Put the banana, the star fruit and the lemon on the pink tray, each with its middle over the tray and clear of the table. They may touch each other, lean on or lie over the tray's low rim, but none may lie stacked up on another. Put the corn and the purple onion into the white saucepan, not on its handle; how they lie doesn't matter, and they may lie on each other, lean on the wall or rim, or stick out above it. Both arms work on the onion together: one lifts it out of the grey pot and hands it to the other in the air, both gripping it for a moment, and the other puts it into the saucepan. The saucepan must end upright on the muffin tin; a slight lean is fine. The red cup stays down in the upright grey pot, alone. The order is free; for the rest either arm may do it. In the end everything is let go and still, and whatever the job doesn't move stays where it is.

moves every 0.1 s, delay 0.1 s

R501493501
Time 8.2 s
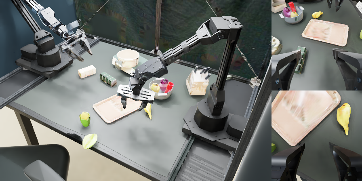C539 R496688449484597519403481512055 L441660512570552451559497581055

R502487502501499500500
R510480506503493498500
R517476510505488497500
R524480513506484496500
R528488516505483495500
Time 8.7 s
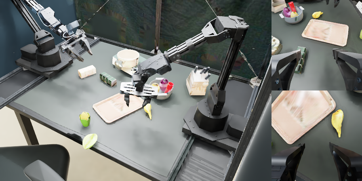C539 R501684451486597521401486501055 L441660512570552451559497581055

R530494518505483494500
R530498519505483493500
R520499512503489496500
R515505511502493497500
R512509511501494497500
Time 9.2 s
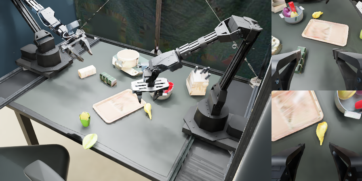C539 R512682457490597523403495478055 L441660512570552451559497581055

R512511513501494497500
R508507510501496498500
R503508507
R500508505
R499510504
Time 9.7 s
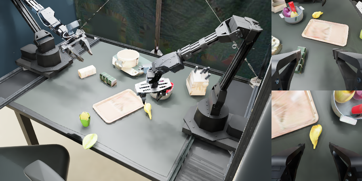C539 R516686460492597524404499471055 L441660512570552451559497581055

R500509505
R500508504
R500507504499500500500
R500507504
R500506504
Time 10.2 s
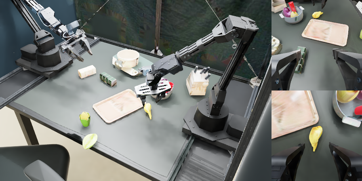C539 R516690461492597523404499470055 L441660512570552451559497581055

R500504502
R500503502
R500501502
hold
hold
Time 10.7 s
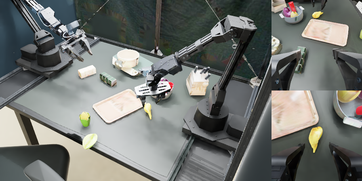C539 R516691462492597523404499471055 L441660512570552451559497581055

hold
hold
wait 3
R497505502
R495509504500499501500
R494515506
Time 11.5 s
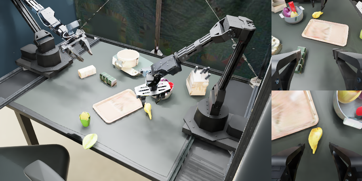C539 R515692462492597523405499470055 L441660512570552451559497581055

R495519507501499501500
R497519506
R498517505
R499513503
R499510502
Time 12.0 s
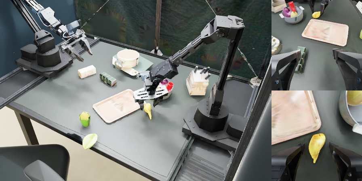C539 R514699465491597524405498469055 L441660512570552451559497581055

R499505501
R500502501
R499500500499501500487
R500500500499501500487
R499500500500501500460
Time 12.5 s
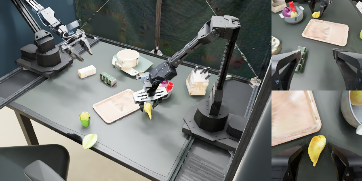C539 R513701465491597523405499469047 L441660512570552451559497581055

R498499500500500501460
R498499500500500501464
R499499499500500500465
R499499500500500500466
hold
R494488501500500503490
R489477501501500505490
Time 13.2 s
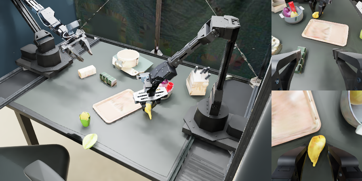C539 R514702465491597523405499469035 L441660512570552451559497581055

R492469501501500504490
R498469500501500501490
R502475500500500499490
R503481499499500498490
R500488499
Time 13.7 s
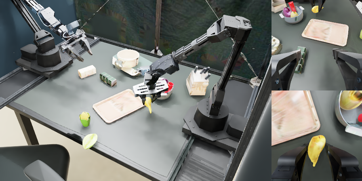C539 R513692466491597523405498470035 L441660512570552451559497581055

R498493500
R497495500
R497496501
R497496501
R496496501
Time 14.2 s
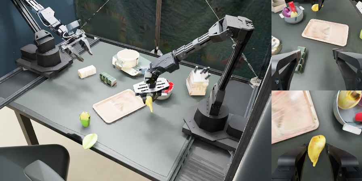C539 R514690465492597522405499470035 L441660512570552451559497581055

R497497501
R498498500
hold
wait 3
R497493500501500500490
R494487501
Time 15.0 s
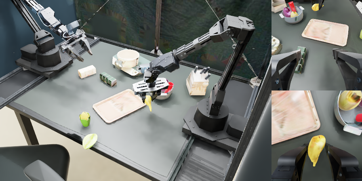C539 R513689465491597523405498469035 L441660512570552451559497581055

R482485500
R470487499501499501490
R463494497
R461500498
R461504498
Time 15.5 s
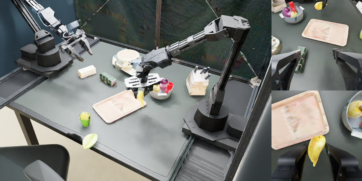C539 R503684466490596524405498469035 L441660512570552451559497581055

R461505498
R460506497
R459506497
R460507497
R460508497
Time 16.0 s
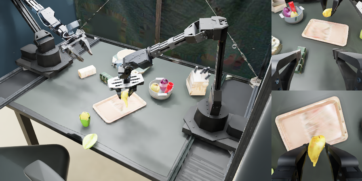C539 R487685467490596524405498469035 L441660512570552451559497581055

R461512497499501499490
R463514497
R476511497
R482514496
R486517497
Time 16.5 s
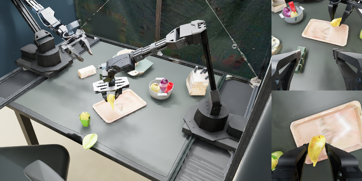C539 R471690467491597524405499469035 L441660512570552451559497581055

R487517496499499500490
R492515497
R496513497
R497511497
R499510497
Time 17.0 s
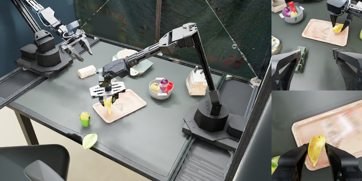C539 R468696467491597523405499469035 L441660512570552451559497581055

R500507498
R502507497
R502508497
R503509497
R503508497
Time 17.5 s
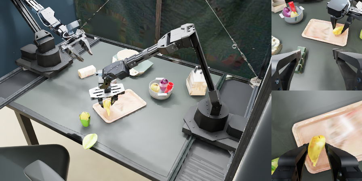C539 R467698467490597523405498469035 L441660512570552451559497581055

R504506497
R504506497
R504503497
R503501497
R502501497500500500514
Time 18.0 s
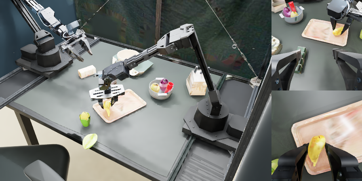C539 R467699467490597523405498469035 L441660512570552451559497581055

R502501497500500500514
R502501497500500500512
R502500497
R502500498
R502500498
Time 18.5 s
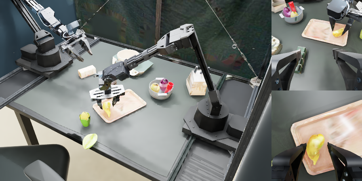C539 R467700466491597523405498469047 L441660512570552451559497581055

R500499498
hold
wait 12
R501492499
R500483497
R505473496500497499500
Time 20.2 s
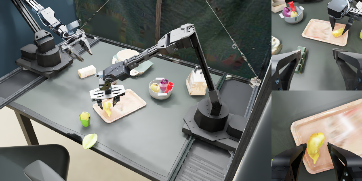C539 R468699466491597523405498469047 L441660512570552451559497581055

R508467496500494498500
R517470503499487496508
R526477510499483493508
R533484517498482492500
R536489522498482491500
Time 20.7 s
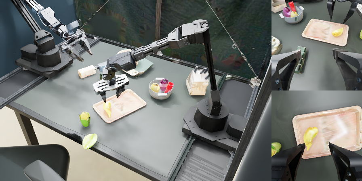C539 R474686466492597521412503452054 L441660512570552451559497581055

R537491523497482492500
R537492522496482492500
R537493521496482493500
R537494522496483493500
R536495521495483494500
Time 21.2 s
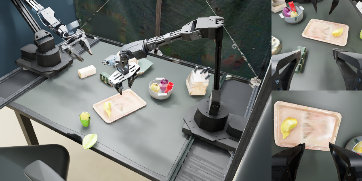C539 R489681475497599516433510427054 L441660512570552451559497581055

R537495521495483494500
R537496522495484495500
R536496521495485495500
R536498521494485496500
R535499520493485497500
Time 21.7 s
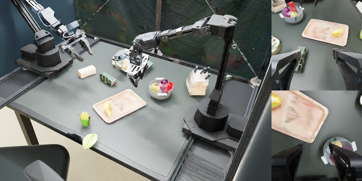C539 R503677484500600509458509410054 L441660512570552451559497581055

R536500521493486498500
R535501520494487498500
R524503513495492499500
R520506510496493499500
R519509509496493500500
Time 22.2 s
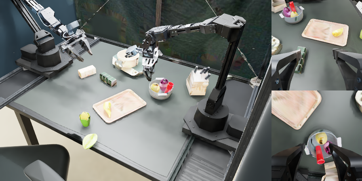C539 R516675492501600503476504403054 L441660512570552451559497581055

R520510510495493500500
R515509508496496500500
R509512504497498500500
R504514501
R502516500
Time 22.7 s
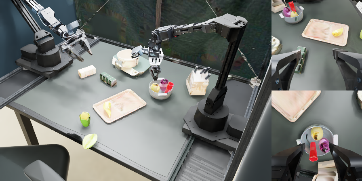C539 R522677495500600501487501401054 L441660512570552451559497581055

R502516500
R503516500497500499500
R503517500497500499500
R504517500496500498500
R503517500496501498500
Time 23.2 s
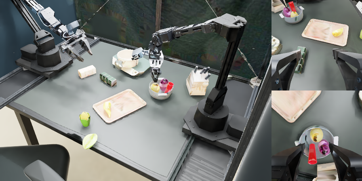C539 R522680495499600501488501401054 L441660512570552451559497581055

R503514500497501498500
R502512499497501499500
R502511499497501499500
R503510499497501499500
R503510499497501498500
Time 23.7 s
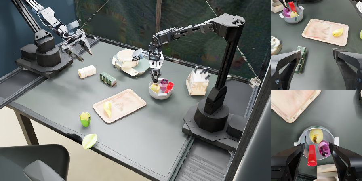C539 R522681496499600501488501401054 L441660512570552451559497581055

R503509499497501498500
R502507499
R501504499
R501502500
hold
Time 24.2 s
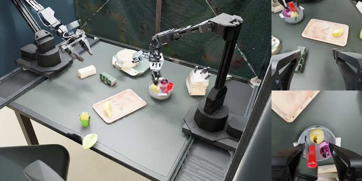C539 R523684495500600499487499401054 L441660512570552451559497581055

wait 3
R500506500500500500493
R501512499500500500493
R501518499
R501522498
R501521499
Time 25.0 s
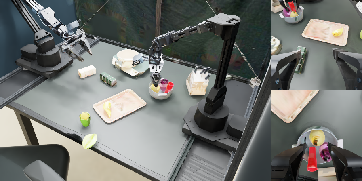C539 R523688495501600498487498401048 L441660512570552451559497581055

R501520499
R501515499
R500511499
R501506499
R501503500
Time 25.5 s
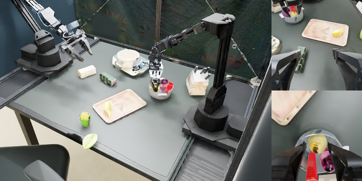C539 R523694495500600498487498401048 L441660512570552451559497581055

R501501500500501500494
R500501501500500500494
R500500501500500500460
R500500501501500500460
R499499500501500500467
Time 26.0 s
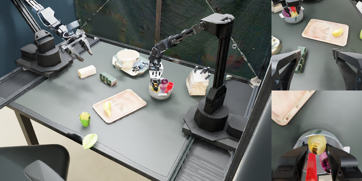C539 R523695495501600498487498401034 L441660512570552451559497581055

R499499500500500501467
R499499500500500500467
R497489502501500501490
R494477506503500503490
R494466506503500503490
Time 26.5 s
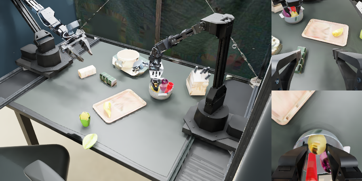C539 R524694495501600498487498401034 L441660512570552451559497581055

R494460505503500503490
R497462502
R499465500501500501490
R500472500500500500490
R500478500499500500490
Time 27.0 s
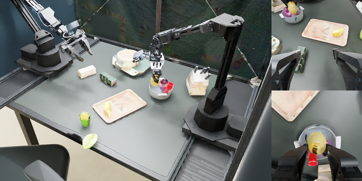C539 R524682495501600498487498401034 L441660512570552451559497581055

R498485501
R497490502
R497493503
R497493504
R497493503
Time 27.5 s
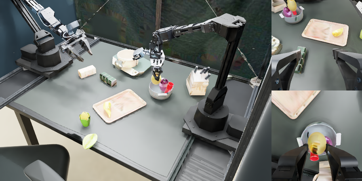C539 R524679494502600496487497401034 L441660512570552451559497581055

R497493504
R498495502
R499497501
R499498501
hold
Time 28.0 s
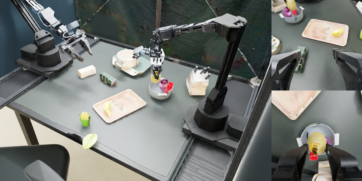C539 R523678495500600498487498401034 L441660512570552451559497581055

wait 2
R496493499
R494486497
R481489491
R469495485501499500490
R461505480500497499490
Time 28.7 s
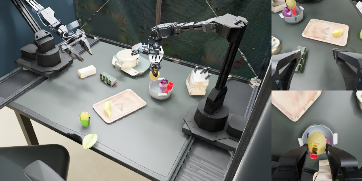C539 R520674494500600498486498401034 L441660512570552451559497581055

R460513479499497499490
R462518481
R463519482
R465524481499500498490
R468529480
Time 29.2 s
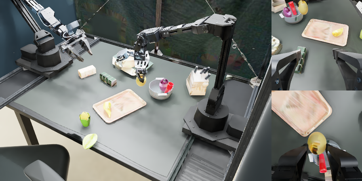C539 R504678487500600498487498401034 L441660512570552451559497581055

R479522485
R486524489499499498490
R490527492
R492526491
R495524492
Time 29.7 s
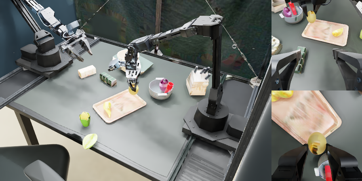C539 R497687483501600497487498401034 L441660512570552451559497581055

R500523493
R503522494499500497490
R504520494499500497490
R505518493499500497490
R505515493
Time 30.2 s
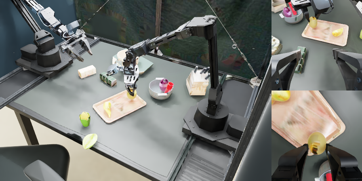C539 R495694483501600498487498401034 L441660512570552451559497581055

R505511493
R504508493
R500503495500499499490
R497499497500499501490
R497499497500499500514
R497500497500500500514
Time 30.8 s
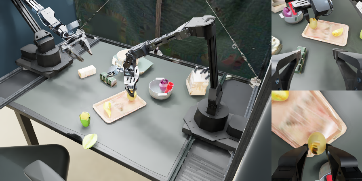C539 R495695483501600498487498401034 L441660512570552451559497581055

R498500497501500500512
R499502496
R499502496
R499501496
R500501497
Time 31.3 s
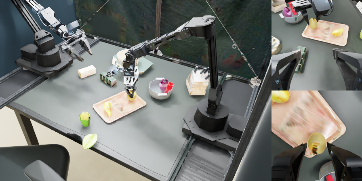C539 R494695483500600498487498401046 L441660512570552451559497581055

R501502497
R501501498
R502501499
R502501500
hold
R502501500
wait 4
R499491500
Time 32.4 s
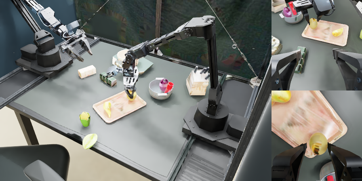C539 R494695482501600499487499401046 L441660512570552451559497581055

R498481501500500501500
R496469499501498502500
R491459498503497503500
R487464486505491503509
R482472474507486502509
